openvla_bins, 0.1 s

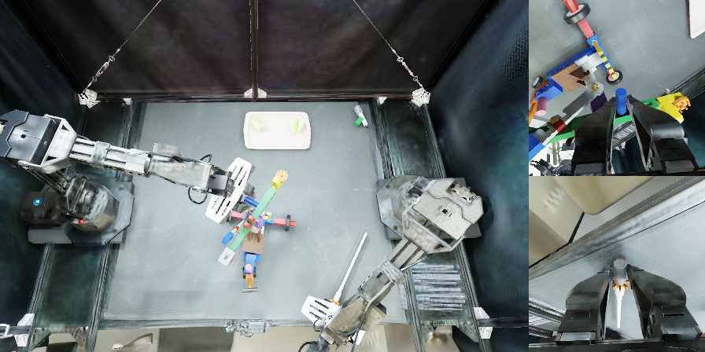R 180 357 886, 13 22 97, -87 -45 22, 14. L -36 64 832, 34 25 90, 48 -88 6, 12. Camera 974, 2 -41 -91

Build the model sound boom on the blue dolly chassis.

128 128 128 128 128 128 0 128 128 128 128 128 128 0
